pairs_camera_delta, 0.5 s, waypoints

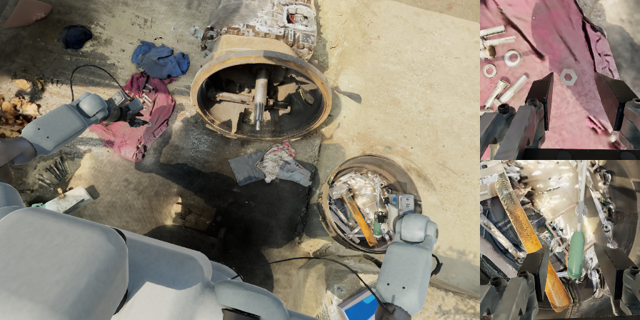R 514 193 1186, 12 1 99, 99 -2 -12, 43. L -400 -171 1378, 32 1 95, 57 80 -20, 38. Camera 1389, 0 -24 -97

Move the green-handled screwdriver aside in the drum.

R: position x=+20 y=+23 z=+74 rotation rx=-13.7 ry=+8.3 rz=+9.5 grip=-4 | L: grip=+1
